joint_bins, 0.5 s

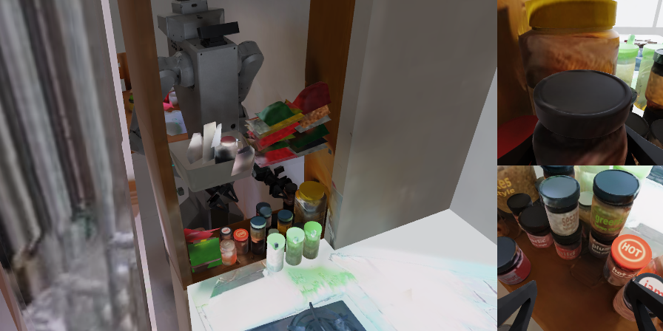R joints 26 -15 11 123 4 -35 22, 414 -94 166, 69 47 -54, 57 -82 1, 82. L joints -31 2 -8 -105 -2 -14 -19, 437 197 131, 98 18 -3, 18 -98 0, 57. Camera 1735 -724 1374, -73 39 -56, 48 88 0

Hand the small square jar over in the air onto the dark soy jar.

136 142 114 123 125 134 112 240 130 133 123 128 130 128 121 116
